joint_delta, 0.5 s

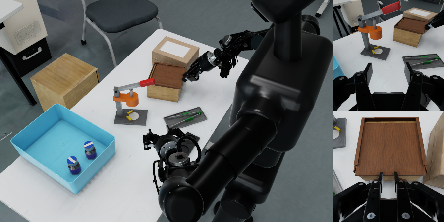R joints 22 -40 47 108 81 -37 36, 400 -214 97, 61 21 -76, 30 -95 -1, 23. L joints -44 69 3 -124 -63 -17 -13, 314 160 180, 64 -63 -43, -70 -71 0, 61. Camera -55 756 1068, 33 -58 -75, -86 -50 1

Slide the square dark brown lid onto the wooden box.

R567487434471536535505501 L500500500500500500500501
